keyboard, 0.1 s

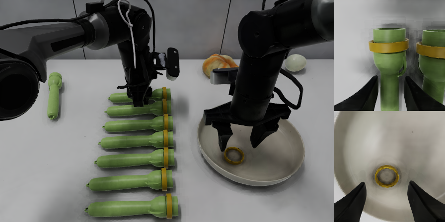R 139 378 323, 1 100 -2, 99 0 11, 53. L -51 412 490, 5 97 23, 4 23 -97, 31. Camera 429, 1 68 73, 100 -1 0

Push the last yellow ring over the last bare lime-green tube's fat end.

R> f5 x1 L> a3 r13 s3 q1
